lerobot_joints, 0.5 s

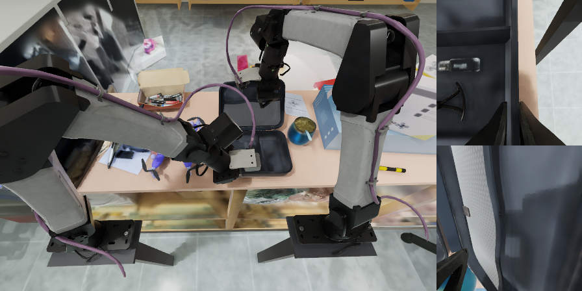R joints 19 123 109 -69 2 -72, 418 -168 119, 11 1 -99, 99 2 11, 85. L joints -62 106 54 -7 14 26, 161 -74 35, 2 -56 -83, -100 1 -4, 10. Camera -87 -1 558, 56 -2 -83, -3 -100 1
{"right_j1.pos": 19.5, "right_j2.pos": 122.6, "right_j3.pos": 108.5, "right_j4.pos": -69.5, "right_j5.pos": 1.5, "right_j6.pos": -71.6, "right_grip.pos": 94, "left_j1.pos": -61.8, "left_j2.pos": 106.0, "left_j3.pos": 54.0, "left_j4.pos": -6.7, "left_j5.pos": 14.2, "left_j6.pos": 25.9, "left_grip.pos": 11}

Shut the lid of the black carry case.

{"right_j1.pos": 24.0, "right_j2.pos": 104.6, "right_j3.pos": 94.5, "right_j4.pos": -73.7, "right_j5.pos": 3.3, "right_j6.pos": -68.1, "right_grip.pos": 95, "left_j1.pos": -61.8, "left_j2.pos": 106.0, "left_j3.pos": 53.8, "left_j4.pos": -6.5, "left_j5.pos": 14.1, "left_j6.pos": 26.3, "left_grip.pos": 1}
